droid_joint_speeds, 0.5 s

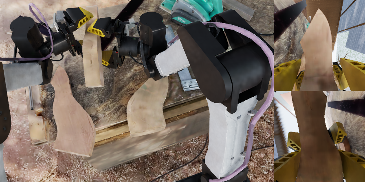R joints 7 118 54 57 -53 95, 457 -42 142, 49 87 -7, -19 3 -98, 83. L joints -14 136 84 51 61 -90, 509 -47 144, 26 -97 -1, 1 -1 100, 94. Camera 29 -23 595, 45 -17 -87, -32 -95 1

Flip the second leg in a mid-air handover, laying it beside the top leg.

[0.00, 0.00, 0.00, 0.01, 0.00, 0.00, 0.55, 0.00, -0.01, 0.01, -0.05, 0.00, 0.03, 0.78]
